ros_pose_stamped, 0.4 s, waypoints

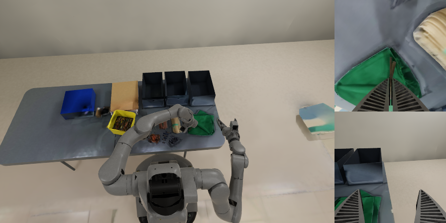R 477 -476 192, 91 -13 -40, -14 -99 0, 118. L 525 -255 48, 28 -29 -92, 71 71 0, 3. Camera -184 -6 1325, 56 -3 -83, -7 -100 -1
right_pose: {position: {x: 0.4769, y: -0.4758, z: 0.1922}, orientation: {x: 0.835, y: -0.059, z: 0.545, w: 0.040}}
right_gripper: {position: 0.1184}
left_pose: {position: {x: 0.5253, y: -0.2548, z: 0.0475}, orientation: {x: 0.374, y: 0.904, z: -0.080, w: 0.189}}
left_gripper: {position: 0.0030}

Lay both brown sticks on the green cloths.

right_pose: {position: {x: 0.4767, y: -0.4759, z: 0.1921}, orientation: {x: 0.836, y: -0.059, z: 0.545, w: 0.040}}
right_gripper: {position: 0.1197}
left_pose: {position: {x: 0.5269, y: -0.2550, z: 0.0476}, orientation: {x: 0.374, y: 0.904, z: -0.079, w: 0.191}}
left_gripper: {position: 0.0168}
